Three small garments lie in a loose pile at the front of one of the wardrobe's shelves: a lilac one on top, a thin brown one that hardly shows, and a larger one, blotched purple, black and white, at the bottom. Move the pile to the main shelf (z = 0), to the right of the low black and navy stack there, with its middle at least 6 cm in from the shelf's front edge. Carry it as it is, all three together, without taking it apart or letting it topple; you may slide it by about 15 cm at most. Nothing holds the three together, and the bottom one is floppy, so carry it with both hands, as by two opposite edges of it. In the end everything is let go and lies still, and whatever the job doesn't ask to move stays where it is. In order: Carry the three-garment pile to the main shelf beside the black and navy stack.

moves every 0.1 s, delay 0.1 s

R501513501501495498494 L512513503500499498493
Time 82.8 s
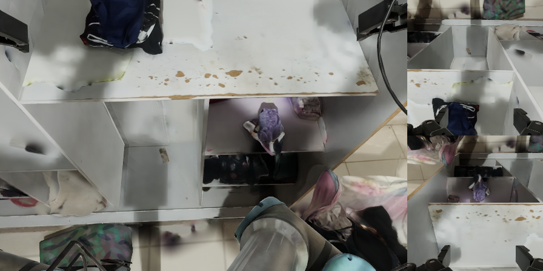C563 R578591336499588548400500498087 L421591328500588548400502497088

R502526501502491496494 L524526505501497496493
R504545503503483493484 L542545511502495493482
R505561504504477491484 L555560515503493490482
R507573506504472488479 L564573519503491488478
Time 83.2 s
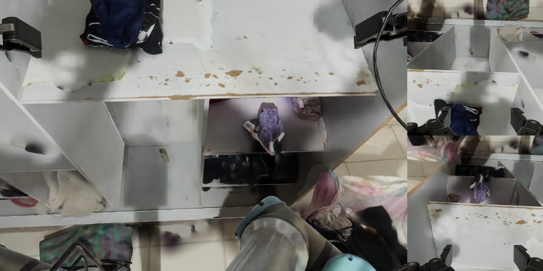C563 R578596336498587549400503491082 L426597329501588548400504495081

R507581508504469487480 L570581521503490486478
R508586509505468486478 L573586522503489485478
R508588509505467486480 L574588523503489485479
R507590509506467486479 L575590523502489484479
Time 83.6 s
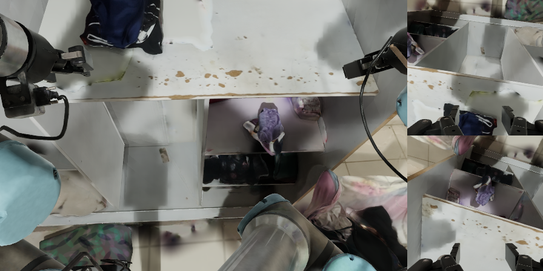C563 R580614338495586551407514467063 L442615334507586550402515487060

R507590508506467486481 L575590522502489484480
R507589507507467486488 L576590521500490484488
R506589506507468486490 L577589519500490484489
R506587505508469486500 L578588517498491484500
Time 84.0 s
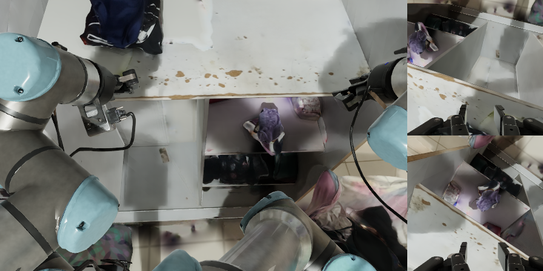C563 R582636340491584553421527444044 L461637340513584552407528478040

R506587504508469487500 L579587516497492484500
R505585503509470487500 L581586514496493484500
R505585502509471487500 L582586513495494484500
R504584501510472487500 L582585513494494485500
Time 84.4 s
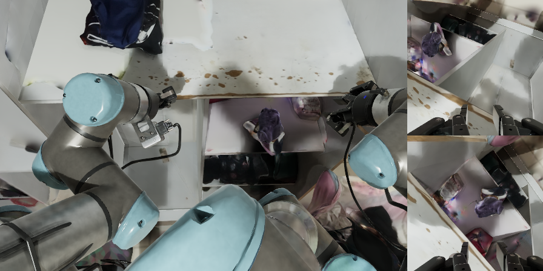C563 R584656342486582556442539429042 L480658344521583551413539471038

R504584501510473487500 L583586512494494485500
R503584501511473487500 L582586513493494485500
R503584501511472487500 L582586515493493485500
R503585502511472486500 L580588518493492485500
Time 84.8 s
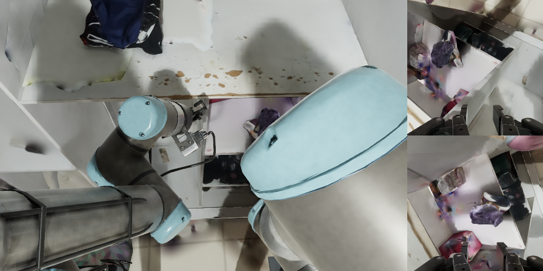C563 R586677342482579558464550421042 L500678347528583548420548464038

R503586504511471486500 L578589520493491484500
R503587506510470485500 L575591523494490483500
R502589508510470484500 L572593526494488482500
R502591510509469483500 L567595531495486481500
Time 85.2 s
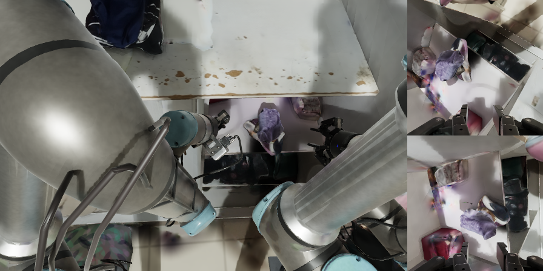C563 R587697343477577560490560420042 L519699351535582545429555456038

R503593513509468482500 L563596535495485480500
R503595517508466481500 L556598540496483479500
R503596520508464481500 L551599544496481477500
R503594522507464481500 L542596548498480476500
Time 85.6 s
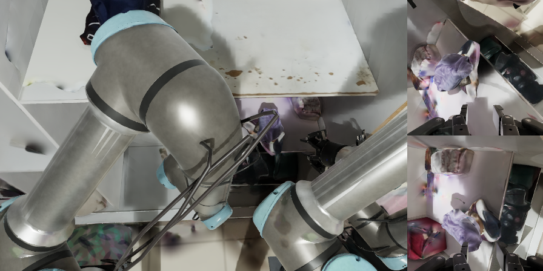C563 R589719347473576559520564426042 L534722359542578547445563445038

R504592524506464481500 L535594551498479475500
R503580522504468483500 L525581547500480477500
R503569521503472485500 L518570542500482480500
R501549515502481490500 L510549530500487486500
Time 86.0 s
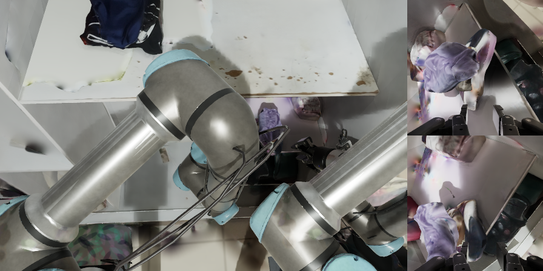C563 R590740352468578554550562439042 L544744371549570553468570436038

R500532510501488493500 L505531519500492491500
R500518505501493496500 L502517511500496495500
R499509502500497498500 L501508506500498497500
R500504501 L500504503
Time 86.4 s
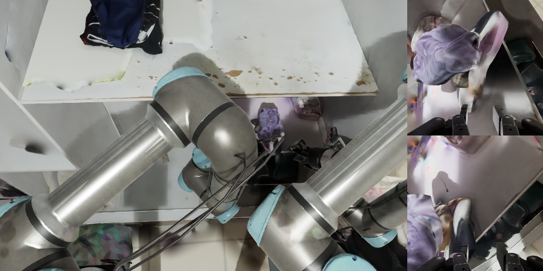C563 R590749355467580551561559447042 L546753376550565557480573434038

R500502500 L500502501
hold
hold
hold
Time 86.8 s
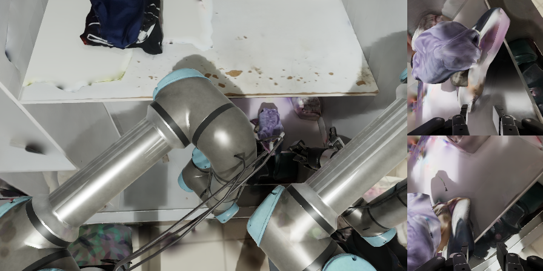C563 R590750355467580550562558448042 L546754377551565557482573434038

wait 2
R497503504503496501500 L504498506498503507500
R494505508506492502500 L508498512495506513500
R490508512509488503500 L513497519492510519500
R489510515511486503500 L516495524490512523500
R486514517509488503500 L517498524492511520500
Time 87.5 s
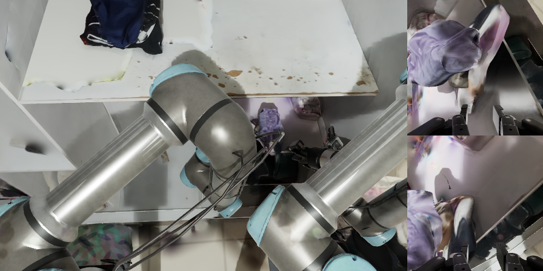C563 R589751357464578551564561453042 L548754379547571553473569433038

R485517519508490502500 L516502523493509517500
R485517518505494502500 L514505519496506511500
R486517517503496501500 L512507516497503506500
R490512512 L508505511499502503500
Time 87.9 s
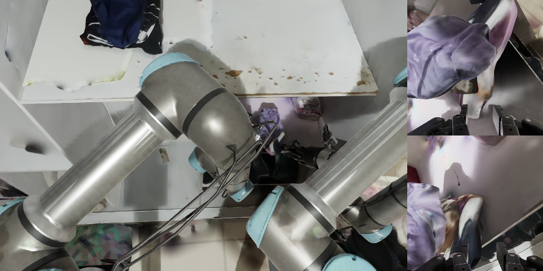C563 R586755361458574553567565463042 L551755384540580545458560432038

R493508508 L505503507
R496504505 L502503503
R498502503 L501503501
R499501502 L500502501
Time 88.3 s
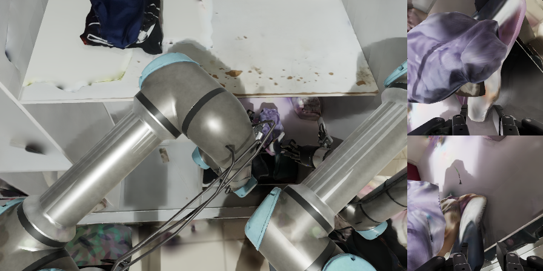C563 R584757363457573553567565465042 L553755386539581545456559432038

hold
hold
hold
L500501499
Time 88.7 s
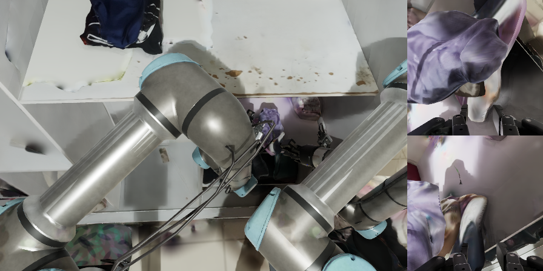C563 R584758363457573553567565465042 L553756386539581544456558432038

L500502499
L500502499
L501503500
L501503500
L501503500
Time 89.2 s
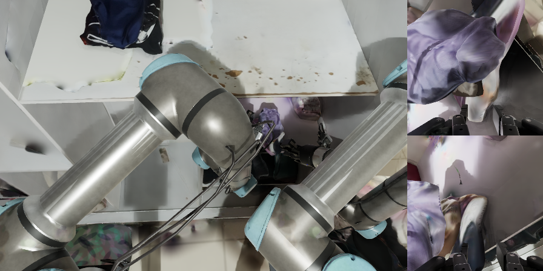C563 R584758364457573553567565465042 L553757386538581544456558432038

L501503500
L501503500
L501503500
L501503500
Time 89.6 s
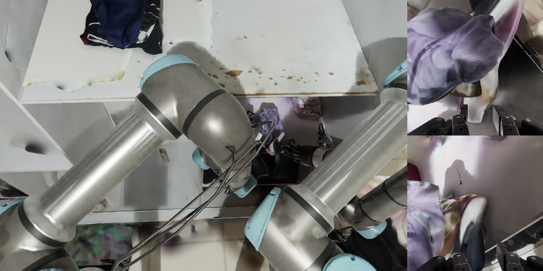C563 R584758364457573553567565465042 L553758386538581544456558432038

L501503500500499500500
L500500500500500500500
hold
hold
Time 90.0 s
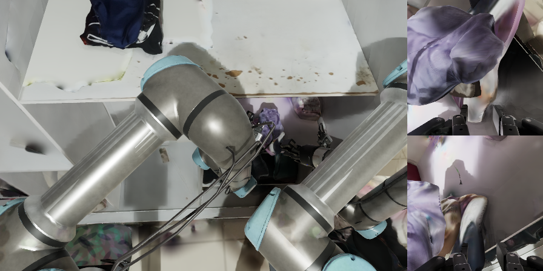C563 R584758363457573553567565465042 L553758386538581544456558432038

L500498499
L500498499
L500499499
L500499500
L501500500
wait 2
L501500501500500500462
L501500501500500500462
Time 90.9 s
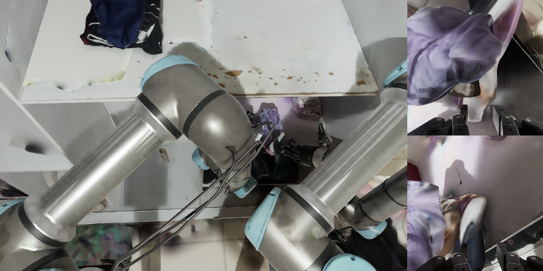C563 R584758363457573553567565465042 L553758386538581544456558432038

L501500501500500500462
hold
L500501500500500500477
L500500500500500500482
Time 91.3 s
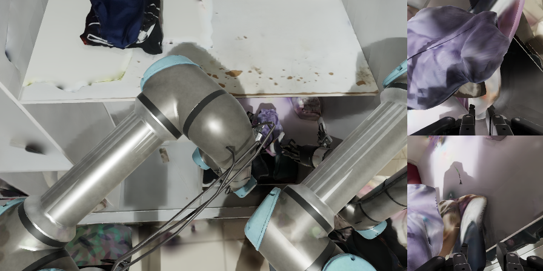C563 R584758363457573553567565465042 L553758386538581544456558432018

L500500500500500500483
L499500499500500500483
L499500499
L499500499
L499500500
L500500500
R500500500500500500460
R500500500500500500460
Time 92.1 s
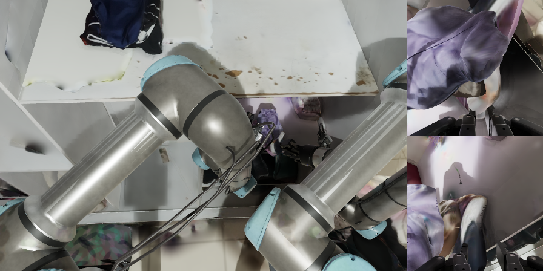C563 R584758363457573553567565465042 L553758386538581544456558432017

R500500500500500500460
hold
R500500500500500500470
R500500499500500500481
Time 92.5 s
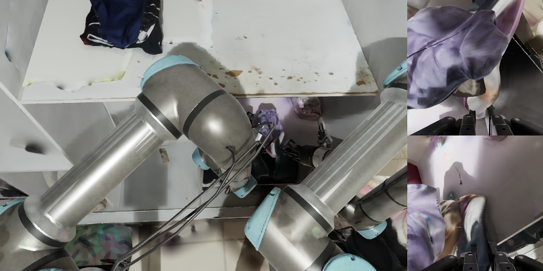C563 R584758364457573553567565465019 L553758386539581544456558432017

R500500499500500500481
R500500499500500500481
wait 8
R500498500503496497490 L499497500502500499490
R500496500506491493490 L499494500504500497490
R501494500508487490490 L499491501506500496490
R501492500510484488490 L499489500507500495490
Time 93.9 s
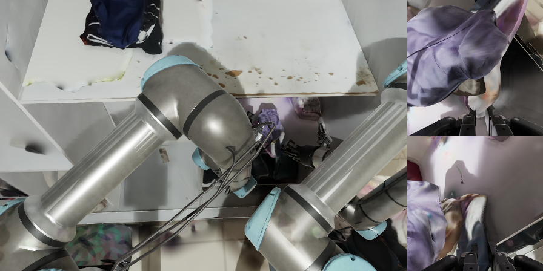C563 R584757363457573553570564468017 L553757387539580545456559433017

R502491500511482487490 L499488500507500495490
R501491500511481487484 L499488500508500495485
R501493500509485490485 L499490500506500496486
R501495500506490493486 L500493500504500497487
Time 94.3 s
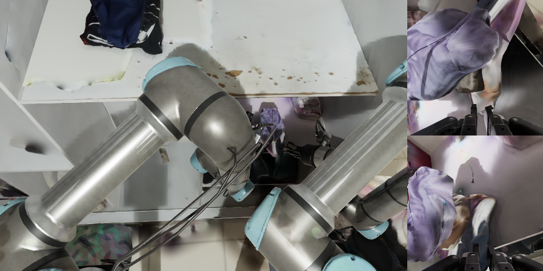C563 R584755363457573553579559484013 L553755387542576550459565436013

R501497500503494496487 L500496500502500498488
R500498500502497498488 L500498500501500499488
hold
hold
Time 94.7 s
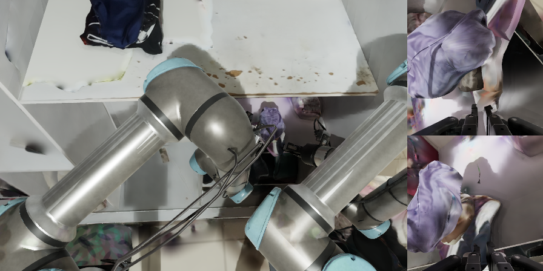C563 R584754363457573553583555491012 L553754387544574552460567438012

hold
hold
hold
hold
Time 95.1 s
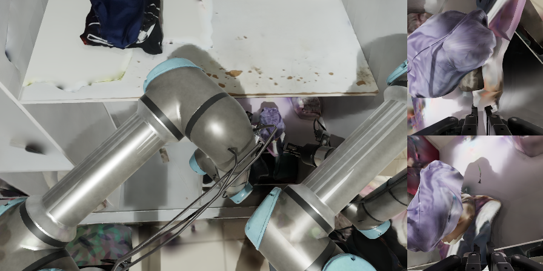C563 R584754363457573553583555492012 L553753387544573552460568438012

R501494500502497498490 L500496501502500499490
R501489499504494495490 L500491501504500497490
R501490499504494495490 L500491501504500497490
R500492499503495496490 L500493501503500498490
R500496499502497498490 L500495501
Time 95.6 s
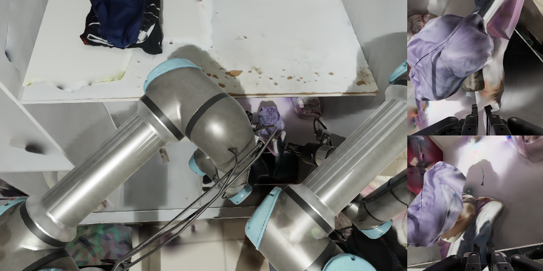C563 R584752363457573554585553496011 L553752387545572553461570439011

R500498499 L500498500
hold
hold
hold
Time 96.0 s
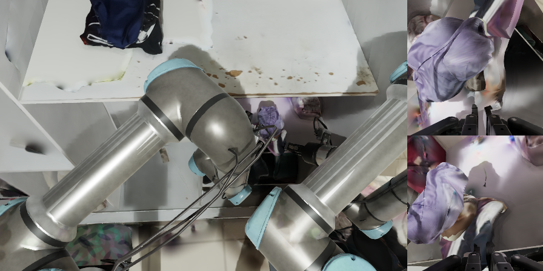C563 R585752363457573554586552499011 L553751387546571554462570440011

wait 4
R500498500500499499490 L501496501
R500495499 L501492501501501499490
R500492499501497498490 L501489501
R500490499501496498490 L501485501
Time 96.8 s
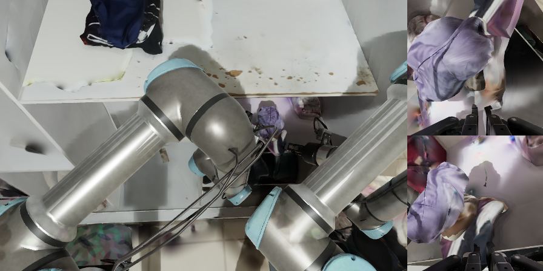C563 R584751363457573554586552499011 L553751387546571554462570440011

R500492499501497498490 L501487501
R500495500 L501490501
R500497500 L500493501
L500495501
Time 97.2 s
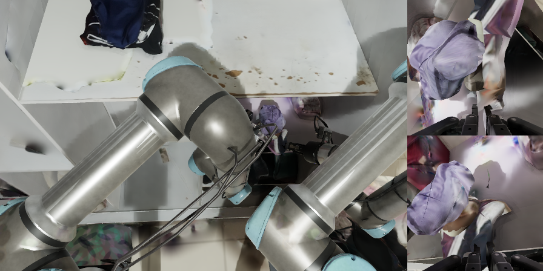C563 R585749363457573553586550502011 L553749387546570554462571441011

L500496501
L500498501
hold
hold
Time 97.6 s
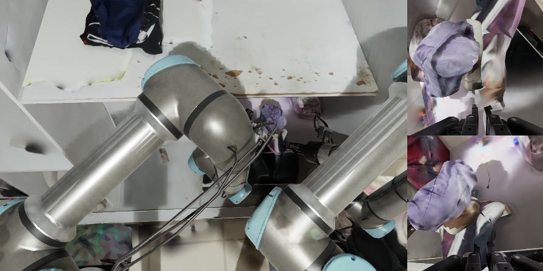C563 R585749363457573553587550502011 L553748387547570554462571441011

hold
hold
R500500500503495497490 L500501501501499500490
R500500500506491494490 L500502501
R500500500506491494490 L500502501
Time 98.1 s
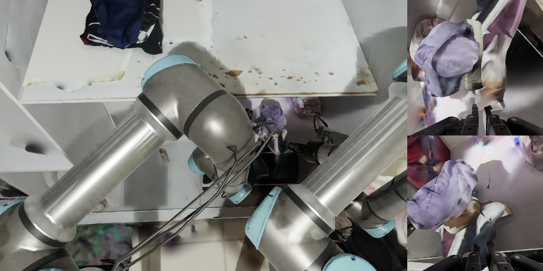C563 R585749363457573553587549503012 L553747387547570555462571441011

R500500500505493495490 L500503500
R500500500503496497490 L500504499
L500503499
L500503499
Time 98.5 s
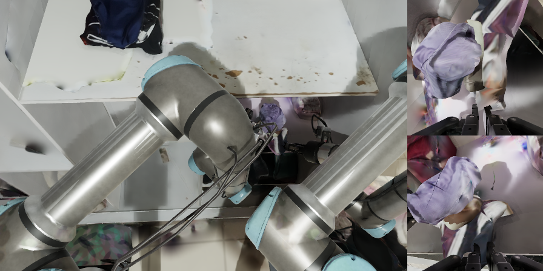C563 R585749363457573553589545511012 L553747388546569555463572442011

L500503499
L500503499
L500503499
L500503498
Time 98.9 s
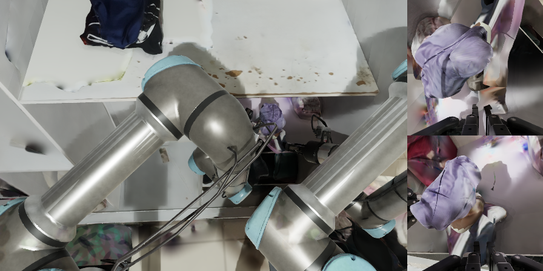C563 R585749363457573553589544511012 L553747388546569556463572442010

L500503499
L500502499
hold
hold
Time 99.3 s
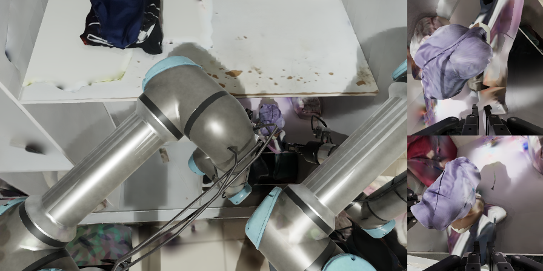C563 R584749363457573553589544511012 L553748387546569555462572441010

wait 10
R501497500 L500496500
R501493500 L500492499
R501490500500499500490 L500489499
R501487499 L500487498499500500490
R501490499 L500490498
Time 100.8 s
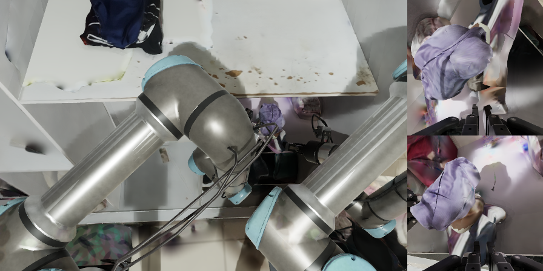C563 R585748363457573553589544511012 L552747387546569555463572442010

R500493499 L500493499
R500496500 L501496499
R500498500 L501498500
hold
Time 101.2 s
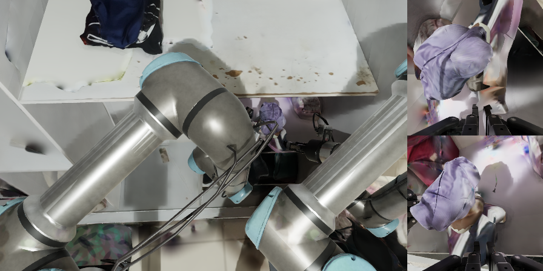C563 R585746363456573553589544512012 L552745387546570555462572441010

hold
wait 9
R500493497501499499490 L499493498
R499487495 L498486495
R497476488 L495475489
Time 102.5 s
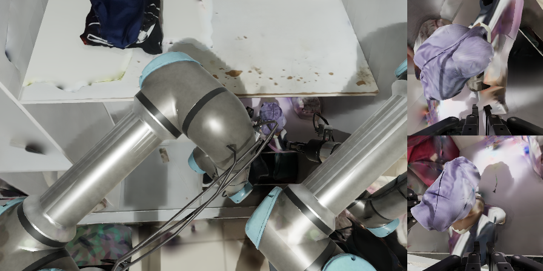C563 R585745362456573553589544512011 L553744387546570555462571441010

R495469482 L493467484
R490460473 L488458475
R486455465 L484452467
R481450457 L479447458
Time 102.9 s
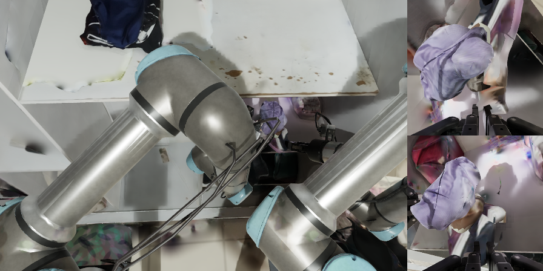C563 R583738359456573553589544513011 L551737383546570554462571441010

R478448450500499499490 L475445450500499501490
R476447446500497499490 L473445444500497501490
R475448443500496499490 L471446439500496501490
R477450442500493500490 L470448436500493500490
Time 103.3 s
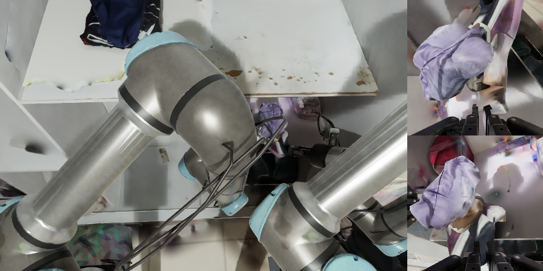C563 R578726348456573553589543514011 L546724372546570555462571440010

R478453442500491500490 L470450433501491500490
R483455445500486500490 L472453430501486500490
R487457448500483500490 L474455429501483500490
R488454456500479500490 L475451432501479500490
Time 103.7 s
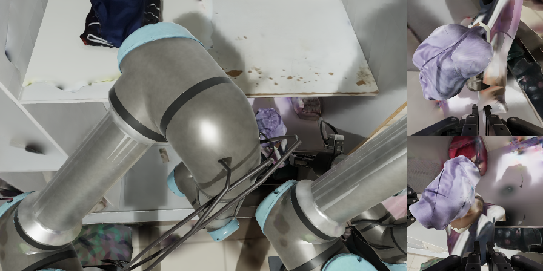C563 R573714334453573550588543521011 L539712356541570558467571438010

R489449463500477500490 L475447435501477500490
R483440474500479500490 L471439449500479500490
R479432482500482500490 L468432461501483500490
R473426489500488500490 L465427475501488500490
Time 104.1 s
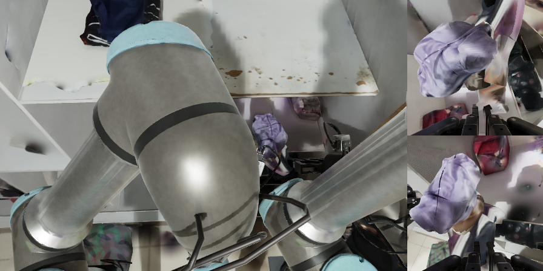C563 R570702325445573541583543535011 L533700341530570564478571433010

R468422493500491500490 L463424484501492500490
R465421495500494500490 L462422490500494500490
R464420497500496499490 L461422493500496500490
R463420497500495499490 L460422492500495500490
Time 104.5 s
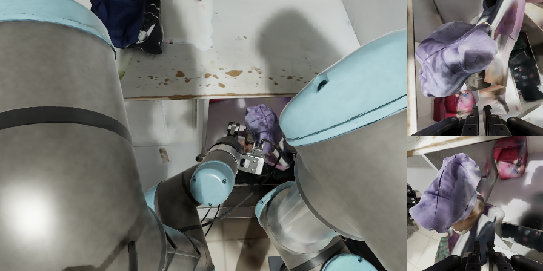C563 R563684324441573536579543543011 L525681337525570567484571432010

R463420497500494500490 L459422490500494501490
R463420502500492500490 L459423492500492501490
R464420506499490500490 L459423494500490501490
R468426520499492500490 L464428511500492501490
